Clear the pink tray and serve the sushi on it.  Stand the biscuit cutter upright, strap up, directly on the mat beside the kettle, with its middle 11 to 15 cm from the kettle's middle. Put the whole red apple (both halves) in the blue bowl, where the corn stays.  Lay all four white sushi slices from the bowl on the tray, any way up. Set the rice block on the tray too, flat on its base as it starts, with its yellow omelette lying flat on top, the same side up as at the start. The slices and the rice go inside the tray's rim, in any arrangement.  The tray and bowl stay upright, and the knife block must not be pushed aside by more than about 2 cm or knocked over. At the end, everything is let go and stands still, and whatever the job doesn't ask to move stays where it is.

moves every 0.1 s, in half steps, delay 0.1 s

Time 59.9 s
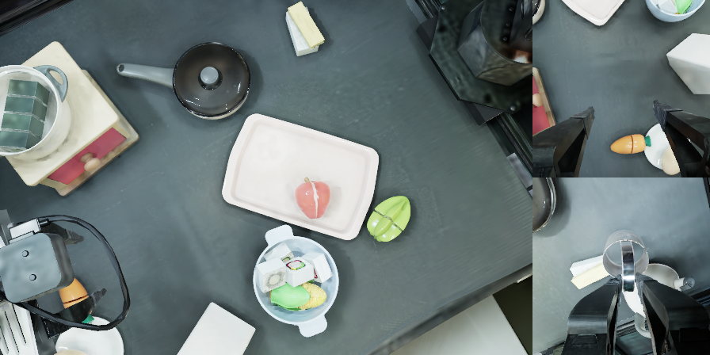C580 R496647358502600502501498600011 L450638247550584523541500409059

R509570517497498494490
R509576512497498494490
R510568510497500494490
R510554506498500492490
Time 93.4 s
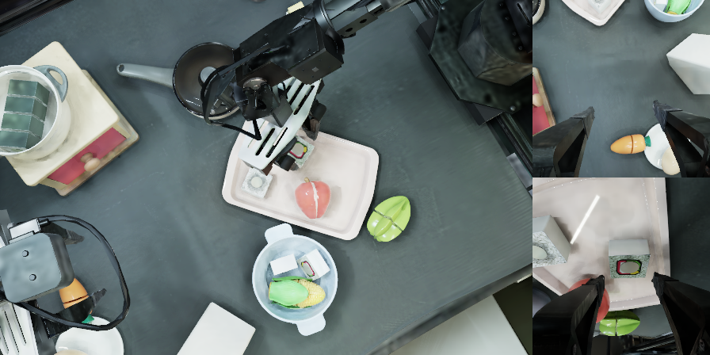C580 R514674289532593482555497584046 L450638247550584523541500409059

hold
hold
R492466502499498502500
R481434505500500504500
R479416500502504508500
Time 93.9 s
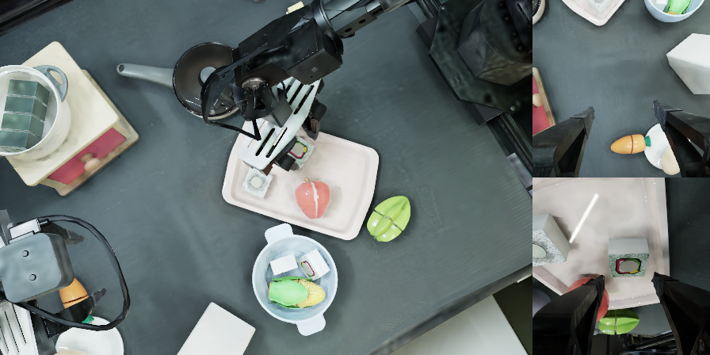C580 R514673289533593482554497584046 L450638247550584523541500409059

R482410495507508511500
R485426478515516518500
R491444458522520522500
R495462433522518522500
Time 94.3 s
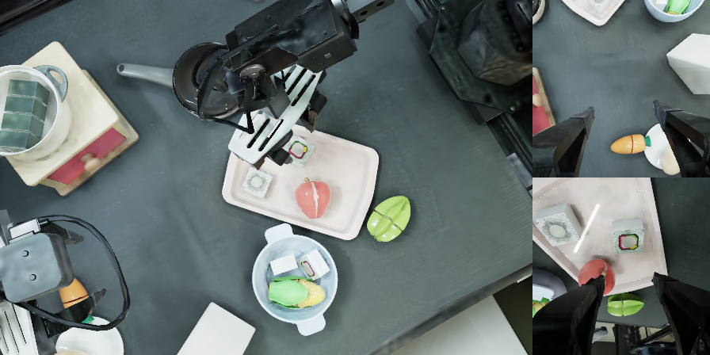C580 R511662288528595487561493579046 L450638247550584523541500409059

R494474418520516521500
R492480422517512519500
R490488421517512519500
R488496420520516518500
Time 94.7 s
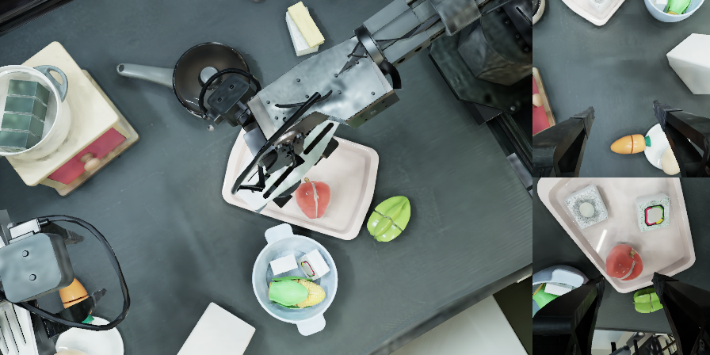C580 R510658276516599497570490570046 L450638247550584523541500409059

R490498432516514516500
R492498429519512515500
R489498427520516518500
R492496433516514516500
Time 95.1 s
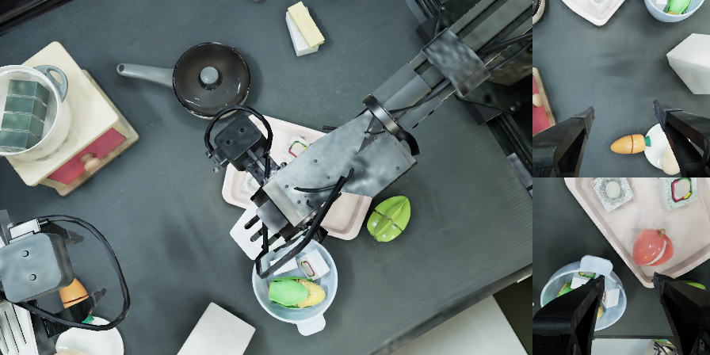C580 R508658264508599507579489561046 L450638247550584523541500409059

R493494439514510515500
R492494449514510512500
R493494455514510512500
R495494460510508510500
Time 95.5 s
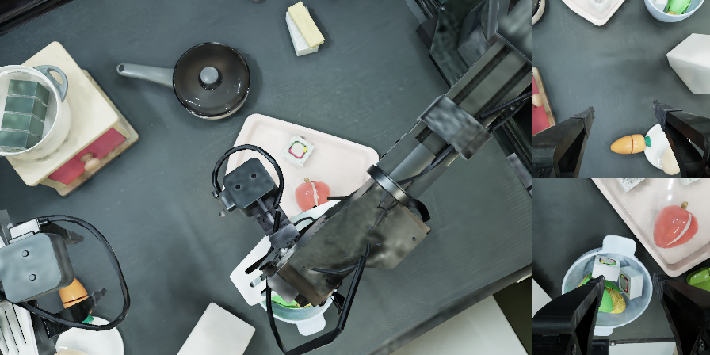C580 R507658254501599516584490554046 L450638247550584523541500409059

R496494466508506509500
R495492472507504508500
R497492477506504506500
R497492480506504506500
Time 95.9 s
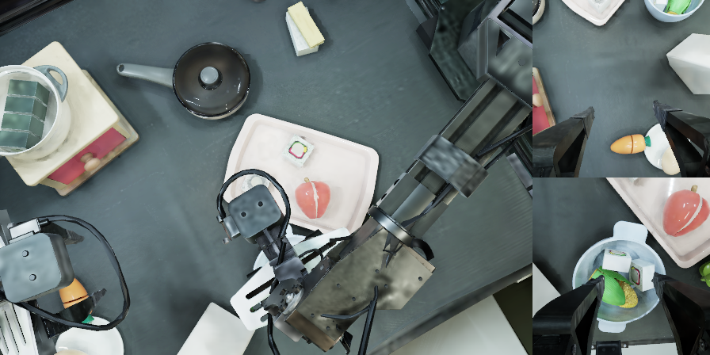C580 R506658249498598522586491550046 L450638247550584523541500409059

R498492478503504506500
R498492478505504507500
R498492483503504506500
R500492488
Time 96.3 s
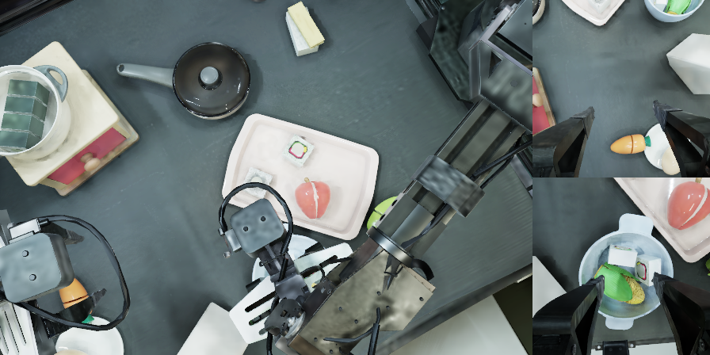C580 R506658246496597525588491547046 L450638247550584523541500409059

R499494493
R498492495
R500492496
R500494496
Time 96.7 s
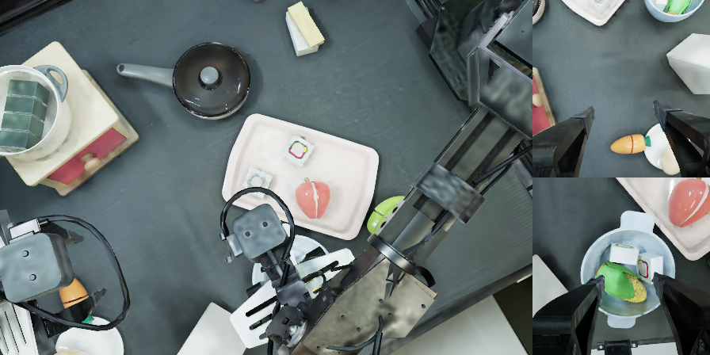C580 R506658246496597525588492547046 L450638247550584523541500409059

R502496497
R499496497
R498496499
hold
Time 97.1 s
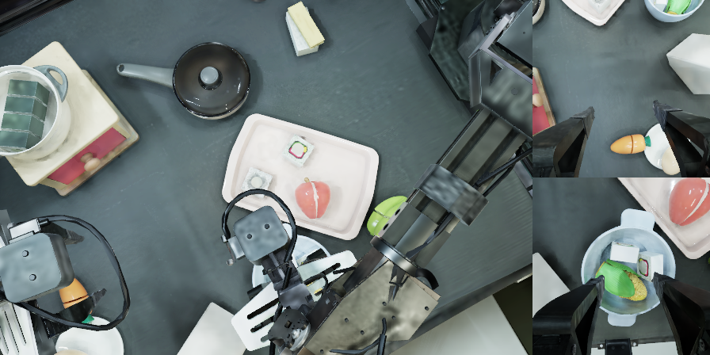C580 R506658245495597525588492547046 L450638247550584523541500409059

hold
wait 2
R498510499504508498500
R499524497507516495500
R498534496509524492500
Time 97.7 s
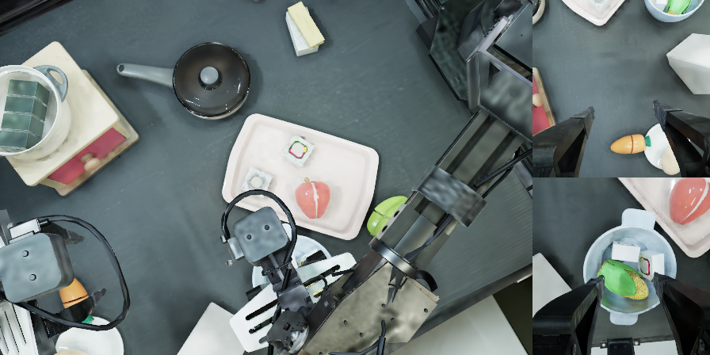C580 R506658245496596526589492544046 L450638247550584523541500409059

R497534498509528492500
R498542508508518493500
R498546515506508494500
R496544519502504497500
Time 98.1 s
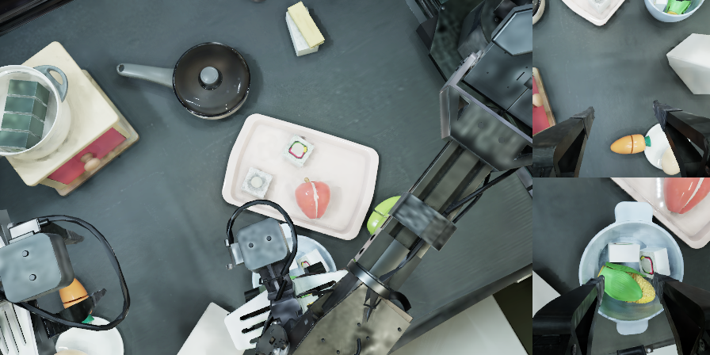C580 R506663244502595531593487533046 L450638247550584523541500409059

R496530516
R496514511500502500500
R497508510
R497506510
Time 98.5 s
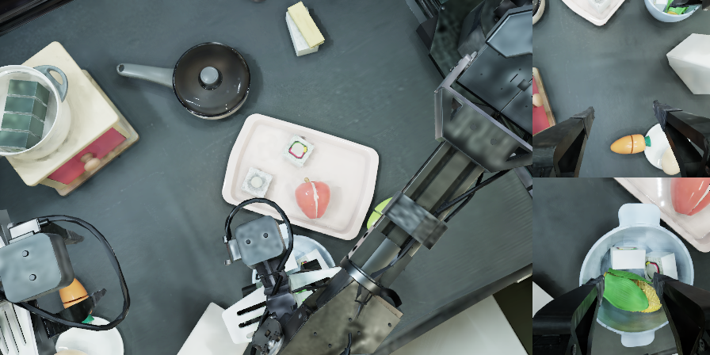C580 R505667245503595531594487532046 L450638247550584523541500409059

R499504511
R499504511
R500500509
R500502509
R499500506
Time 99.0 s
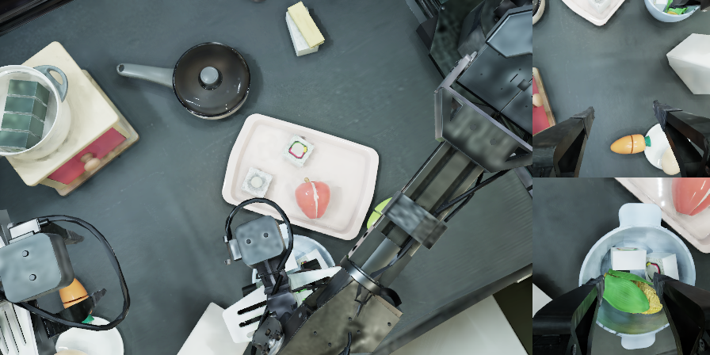C580 R505668245503595531594487532046 L450638247550584523541500409059

R499500506
hold
hold
R499504502
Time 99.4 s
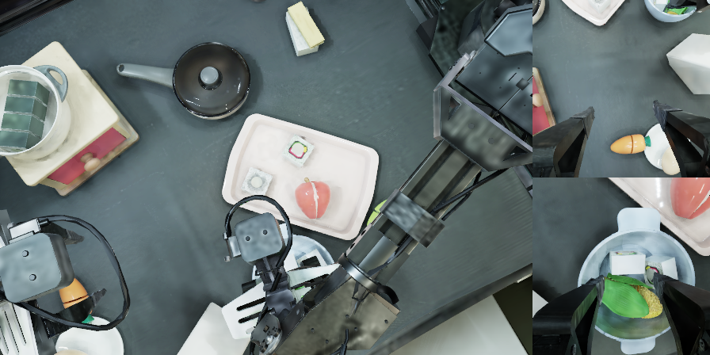C580 R505668246503595531594486532046 L450638247550584523541500409059

R501510503
R502514505
R502512505
R500512504500500500500
